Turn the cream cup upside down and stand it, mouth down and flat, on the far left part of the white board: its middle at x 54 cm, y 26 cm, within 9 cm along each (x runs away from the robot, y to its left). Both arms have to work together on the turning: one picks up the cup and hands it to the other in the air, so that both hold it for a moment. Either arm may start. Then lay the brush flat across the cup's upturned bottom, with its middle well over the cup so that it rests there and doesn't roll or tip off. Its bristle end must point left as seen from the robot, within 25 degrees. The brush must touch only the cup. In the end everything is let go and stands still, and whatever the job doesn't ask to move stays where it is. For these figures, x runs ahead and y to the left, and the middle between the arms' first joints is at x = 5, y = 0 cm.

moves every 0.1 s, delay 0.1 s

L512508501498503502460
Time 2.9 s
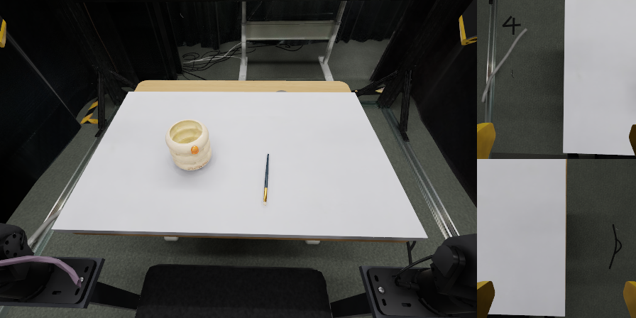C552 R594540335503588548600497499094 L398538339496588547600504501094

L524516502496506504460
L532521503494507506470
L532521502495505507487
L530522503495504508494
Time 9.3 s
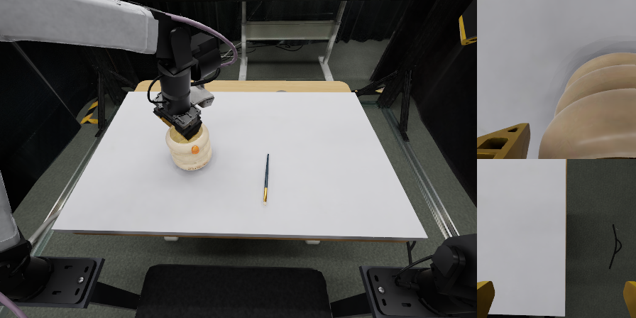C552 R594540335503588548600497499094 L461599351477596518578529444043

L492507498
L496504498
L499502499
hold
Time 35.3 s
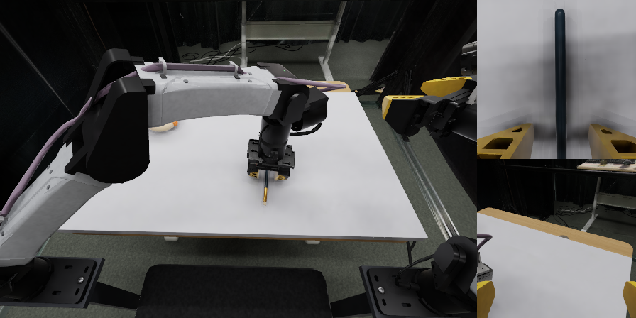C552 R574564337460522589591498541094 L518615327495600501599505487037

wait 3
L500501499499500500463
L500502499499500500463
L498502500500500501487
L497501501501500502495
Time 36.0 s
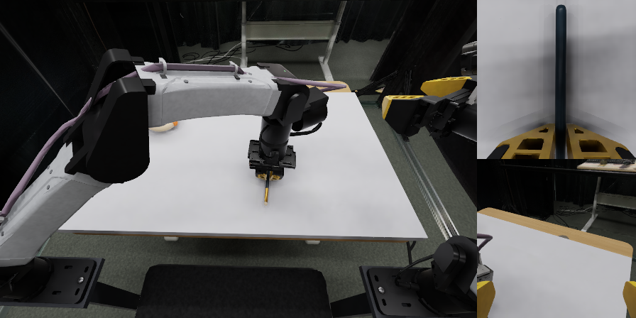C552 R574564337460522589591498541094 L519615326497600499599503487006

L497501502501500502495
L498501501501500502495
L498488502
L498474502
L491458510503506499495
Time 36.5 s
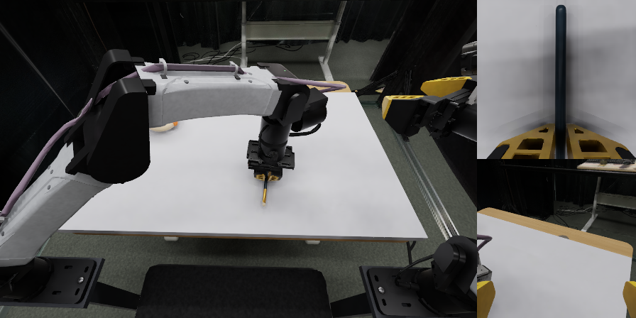C552 R574564337460522589591498541094 L516614324492600496599508486006

L486443518505511495495
L476442525505515494495
L470439530507518492495
L471445527507517492495
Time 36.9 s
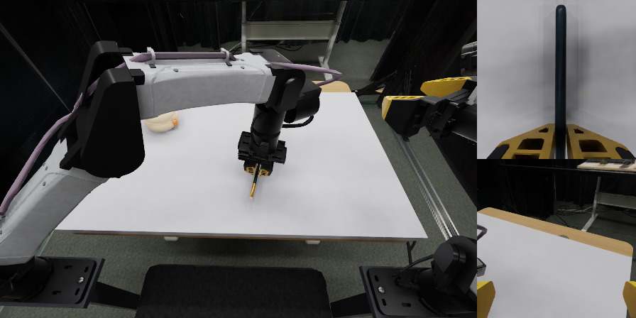C552 R574564337460522589591498541094 L508607328490599495596509475006

L470452524507519493495
L470457523506520494495
L471459522506519495495
L470457524507519494495
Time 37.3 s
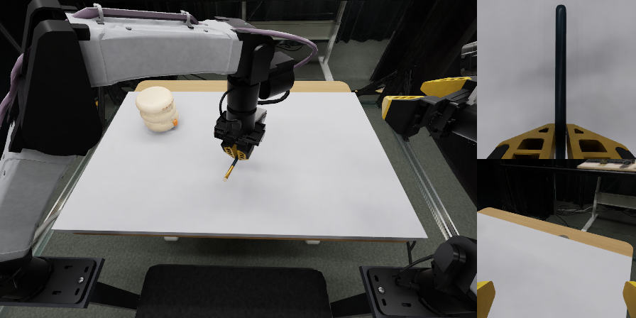C552 R574564337460522589591498541094 L498600333491600496591507460006

L468457524507520494495
L470458522507519494495
L469459524508520494495
L467461525508521495495
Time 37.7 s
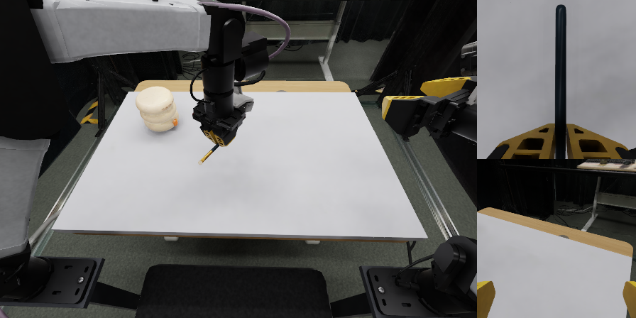C552 R574564337460522589591499541094 L486594339493600498582505443006

L471463523508519495495
L469465525508520495495
L467466525507522496495
L471468523507519496495
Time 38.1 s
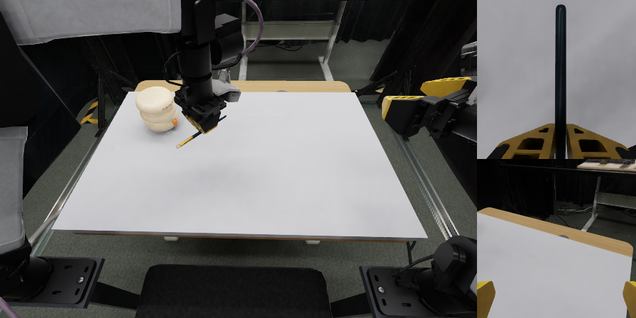C552 R574564337460522589591499541094 L476590346495600499570503429006

L469470524507520496495
L468471525508522497495
L472472522507519497495
L470473524507520498495
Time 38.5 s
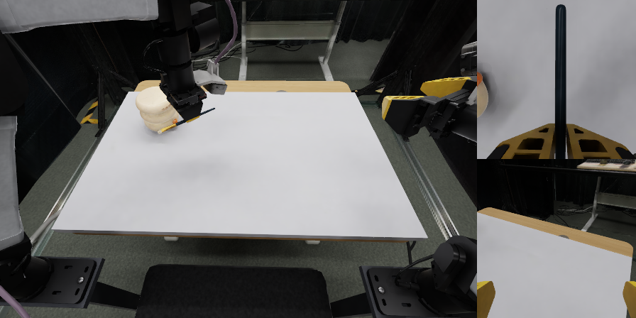C552 R574564337460522589591499541094 L466589353496600501556503417006

L470474527508522497495
L474474525508519497495
L473475528508520498495
L473476531509522498495
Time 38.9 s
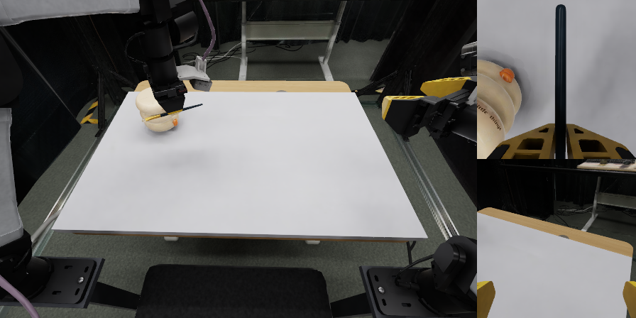C552 R574564337460522589591499541094 L458589359496600501543502410006

L478477530509519497495
L475480531508519499495
L477483531507519499495
L477486530507518499495
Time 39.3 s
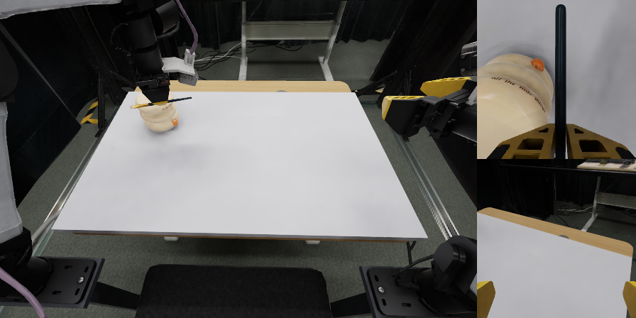C552 R574564337460522589591499541094 L448587368498600505523506403006

L484487521506513499495
L487486519506512500495
L490485519506511499495
L488486520506509499495
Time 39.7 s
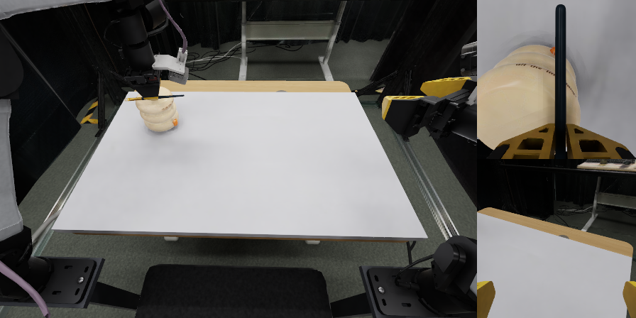C552 R574564337460522589591499541094 L444587372499600506510506401006

L487486518505507499495
L489485516505506499495
L492485514506506499495
L492485514506505499495
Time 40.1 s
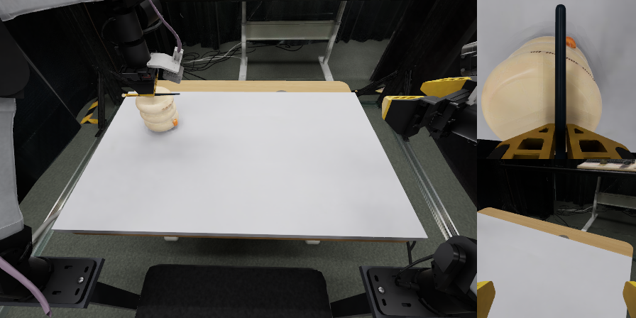C552 R574564337460522589591499541094 L440588375499600506503506400006

L492485514505505499495
L491486514505504499495
L493486512505503499495
L496485510505501499495
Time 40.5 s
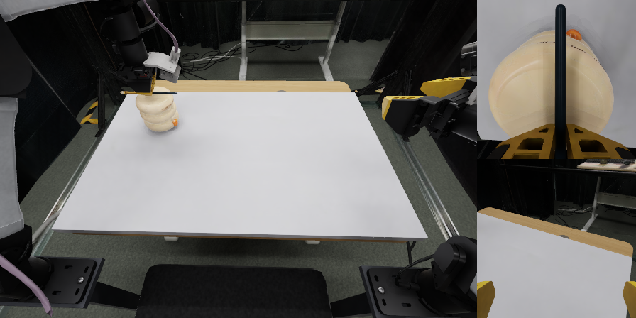C552 R574564337460522589591499541094 L438588377499600507499507400006

L498484509505500499495
L498484508505500499495
L498485508505499499495
L498485508505499499495
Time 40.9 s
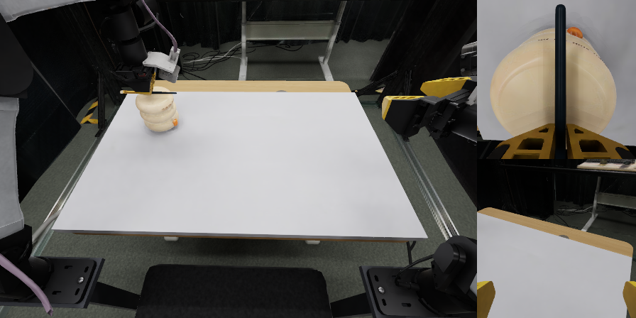C552 R574564337460522589591499541094 L438587378499600507498507400006

L498487506505499499495
L497491503503499499495
L498493501
L499493501
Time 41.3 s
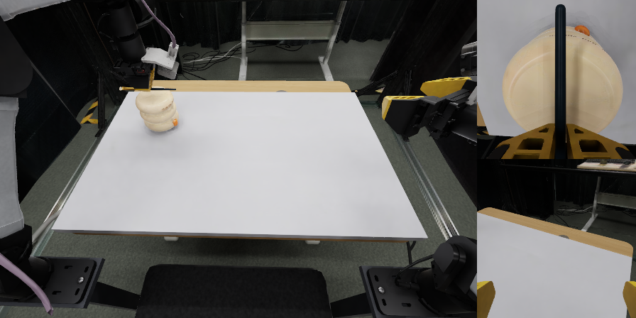C552 R574564337460522589591499541094 L437586379499600509499509400006

L501493501
L501493501
L501493501
L501494500
L501494500
L501495499
L501496499
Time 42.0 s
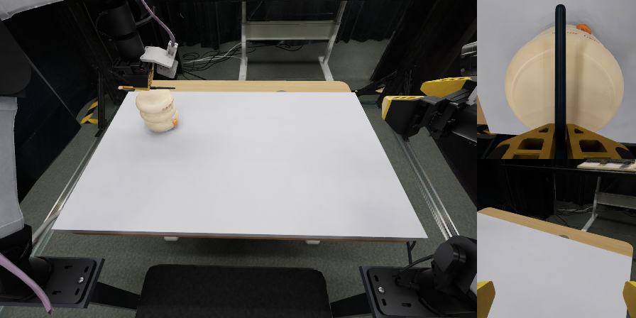C552 R574564337460522589591499541094 L437585379500599510499510401006

hold
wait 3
L503506501
L506509502
L507512502
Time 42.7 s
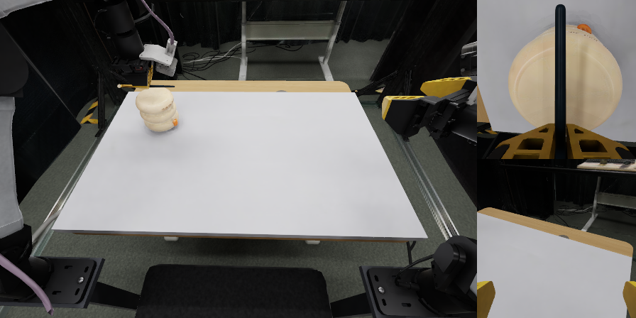C552 R574564337460522589591499541094 L437584379500599511499511401006

L508514501
L506517500
L505520498497500501495
L505523496496500501495
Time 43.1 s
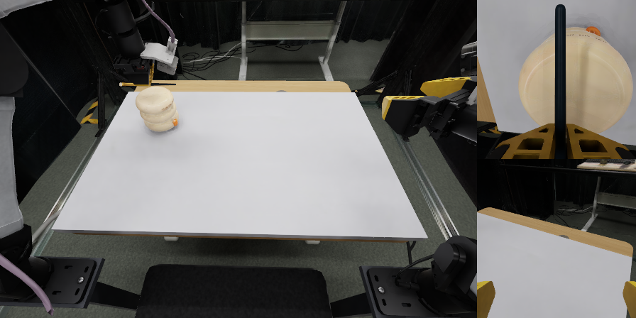C552 R574564337460522589591499541094 L438584381501599514499514401006

L505524494495500502495
L505522494495500502495
L504520494496500501495
L503520494496500501495
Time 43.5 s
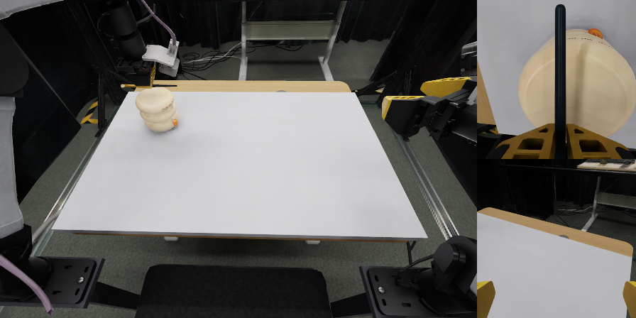C552 R574564337460522589591499541094 L438586381501599515499515401006

L503518493495500502495
L503514494496500501495
L503513495496500501495
L503513495496500501495
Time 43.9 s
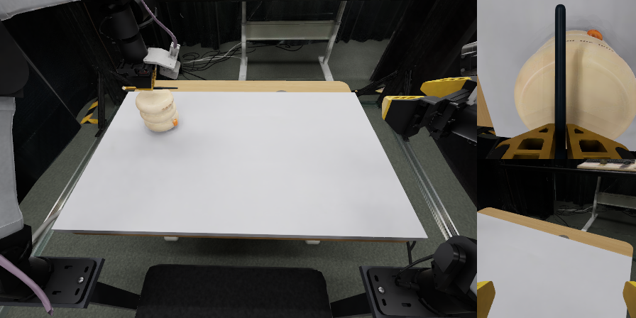C552 R574564337460522589591499541094 L439588381501599513499513401006

L502512497497500501495
L501511497
L500509499
L500507500
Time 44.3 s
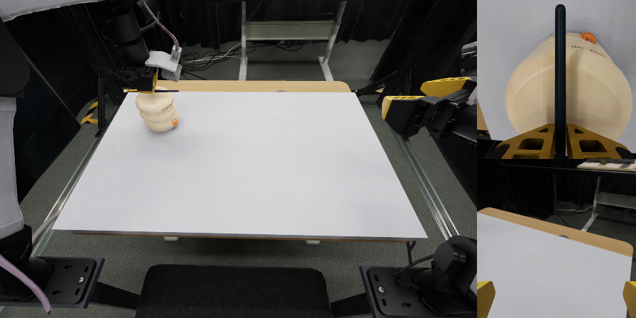C552 R574564337460522589591499541094 L439589380500599512499512401006

L500506501
L500503501
hold
hold
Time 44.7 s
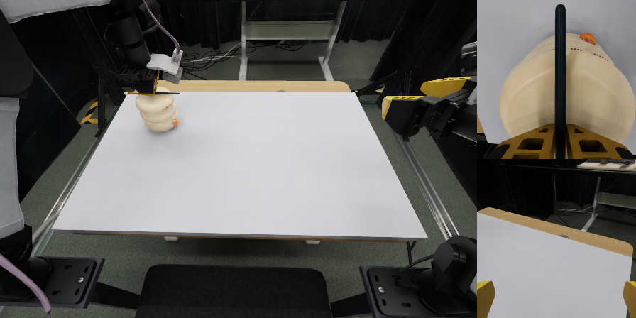C552 R574564337460522589591499541094 L439590380500599510499510401006

hold
hold
L500499501500500500525
L500500501500500500525
L500499501501500500516
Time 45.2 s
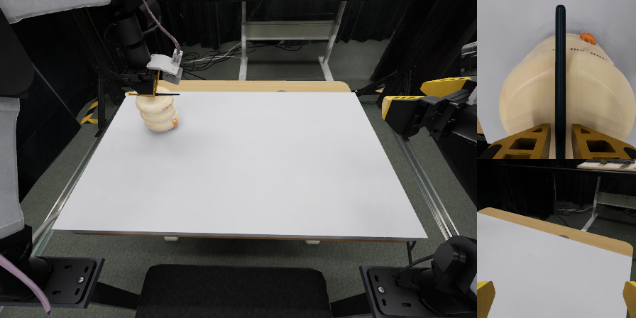C552 R574564337460522589591499541094 L439591380500599510499510401029

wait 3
L500493499
L500488499
L500478499
L501469501
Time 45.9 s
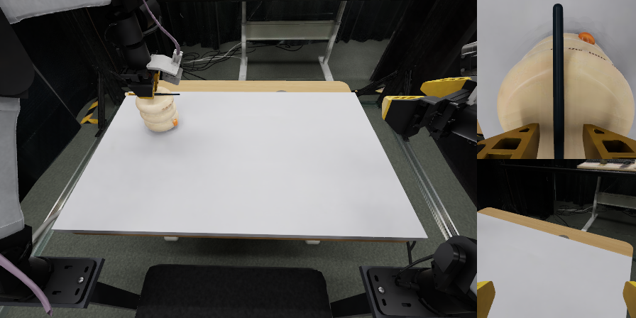C552 R574564337460522589591499541094 L439589379499600509499509400029

L500461498508500498500
L497459491512500496500
L494451480516500495500
L492439475521500494500
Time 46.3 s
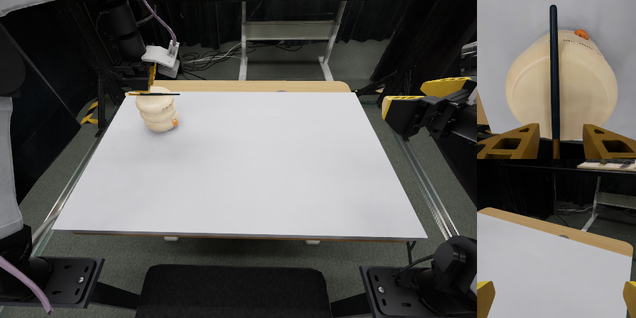C552 R574564337460522589591499541094 L438582377501599515499515401029

L494450481516500495500
L496470488508500498500
L498490495
L499499496
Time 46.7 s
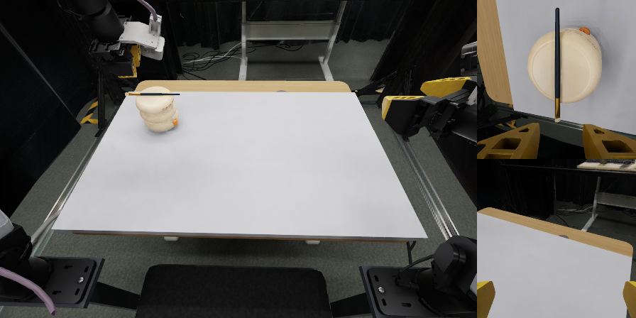C552 R574564337460522589591499541094 L437570373506596529500529404029

L499498496
L499498496
L499497498
L499496498
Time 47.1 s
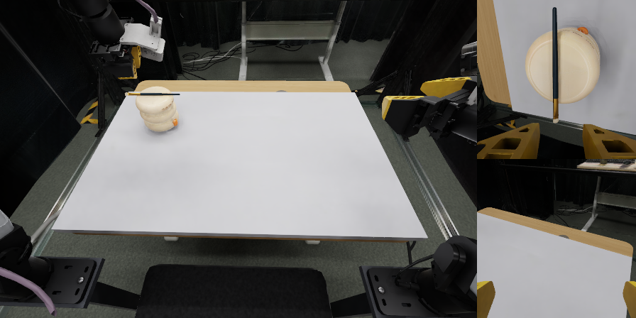C552 R574564337460522589591499541094 L437570372505596528499528404029

L499496498
L499496498
L499495499
L500495499
L500495499
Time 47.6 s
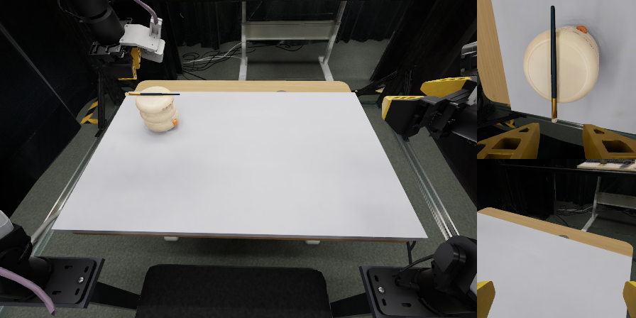C552 R574564337460522589591499541094 L437570372505596528500528404029

L500497500
hold
hold
hold
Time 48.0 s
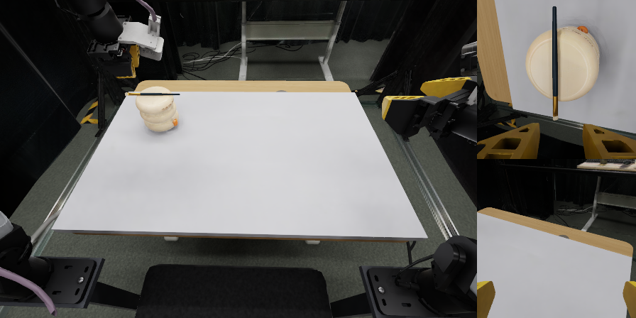C552 R574564337460522589591499541094 L437569372505596529500529404029

hold
hold
hold
hold
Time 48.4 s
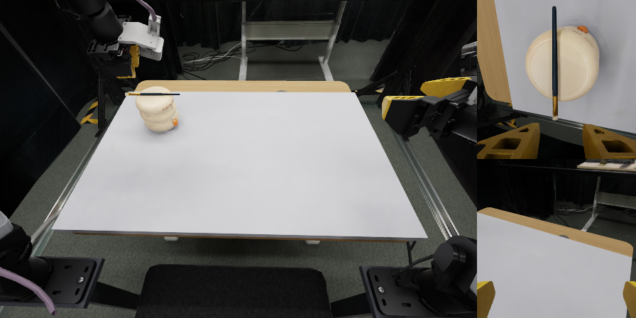C552 R574564337460522589591499541094 L437569372505596529500529404029

hold
hold
hold
hold
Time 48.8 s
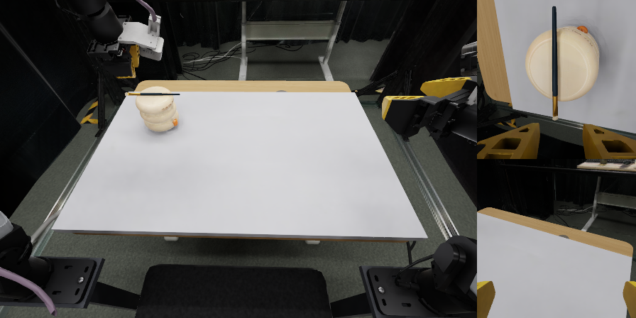C552 R574564337460522589591499541094 L437569372505596529500529404029

hold
hold
hold
hold
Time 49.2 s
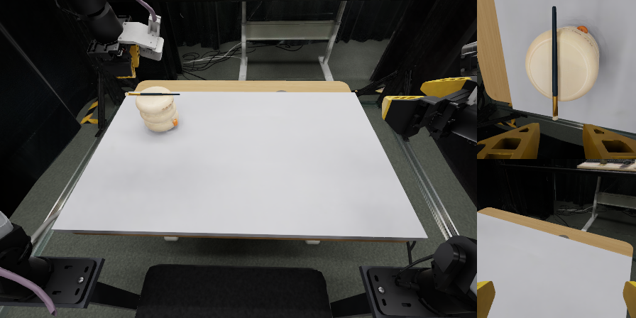C552 R574564337460522589591499541094 L437569372505596529500529404029

done
